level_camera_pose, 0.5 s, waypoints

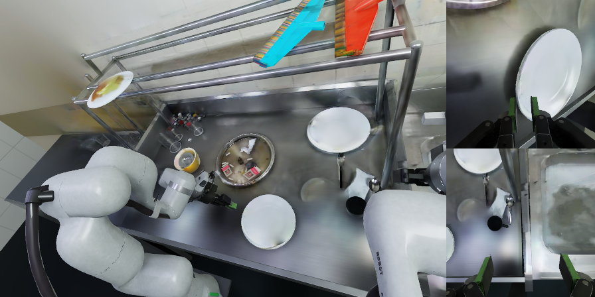R 256 557 278, 15 88 46, 95 0 -30, 88. L -329 895 494, 60 79 -13, 73 -60 -31, 22. Camera 959, -29 69 66, 92 39 0
R564639319515588546595500470088 L418724374560579487573440469022

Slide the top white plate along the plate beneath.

L420726369558581488575442467022
